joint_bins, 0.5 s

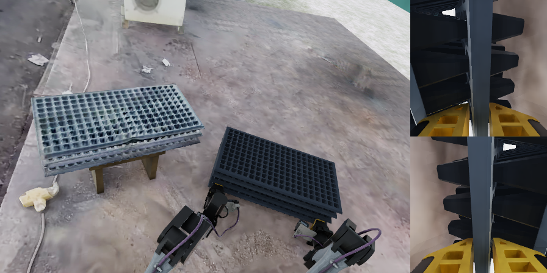R joints -60 124 31 78 -33 -98, 289 -571 39, 88 -43 -21, 19 -9 98, 11. L joints -46 145 86 45 -20 86, 482 -169 40, 88 -42 -22, -20 10 -97, 12. Camera -130 225 978, 67 -29 -68, -19 -96 22

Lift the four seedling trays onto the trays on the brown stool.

130 113 135 130 123 141 0 126 118 126 142 121 135 0
